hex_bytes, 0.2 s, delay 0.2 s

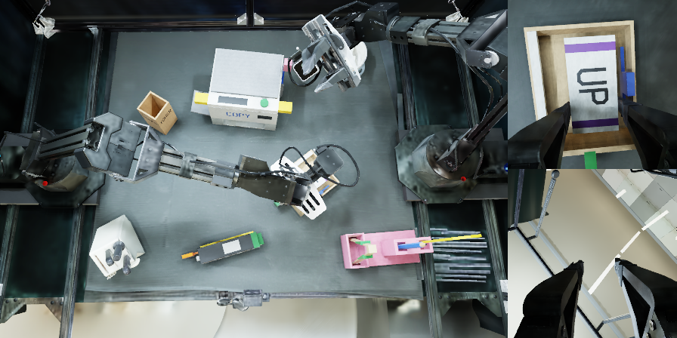R 107 574 314, -52 -36 -77, 60 49 -63, 31. L 121 871 179, 31 92 22, 61 -1 -79, 47. Camera 906, 0 97 25, 100 0 0

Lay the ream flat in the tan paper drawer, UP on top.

8008008008008008007EA800800800800800800ED9
